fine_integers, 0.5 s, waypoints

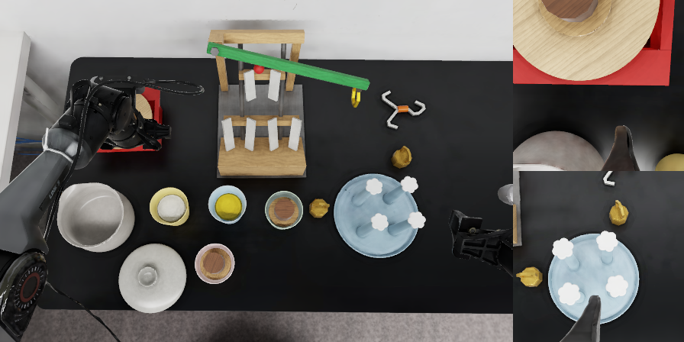R 227 -323 329, 55 -7 -83, -13 -99 0, 82. L 421 214 159, 15 7 -99, 1 -100 -7, 50. Camera 149 -6 859, 28 -1 -96, -2 -100 0
22702,-32272,32870,29697,-1904,8951,8248,42138,21419,15871,-30614,-66,-2375,5035

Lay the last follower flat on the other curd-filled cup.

22711,-32285,32886,29681,-1905,8972,8256,46760,25424,16003,-30911,-215,-2448,5156
